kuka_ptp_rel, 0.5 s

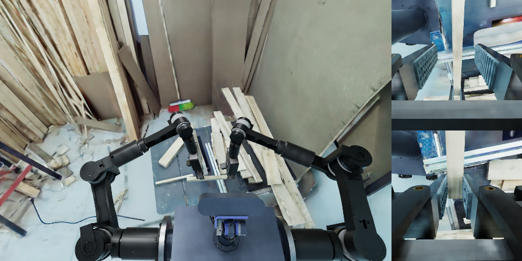R joints 8 82 -71 98 94 -30, 372 -76 216, -1 0 -100, 100 6 -1, 17. L joints -18 71 -80 69 -90 23, 361 69 277, 0 -17 -98, 100 7 -1, 48. Camera -127 66 1237, 62 3 -78, 1 -100 -3

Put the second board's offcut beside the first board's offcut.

R: PTP_REL {A1 0.00, A2 0.10, A3 0.14, A4 0.03, A5 -0.05, A6 0.31}
R: GRIP(2.1)
L: PTP_REL {A1 5.74, A2 -1.58, A3 -3.51, A4 5.70, A5 3.56, A6 -0.21}
L: GRIP(42.5)
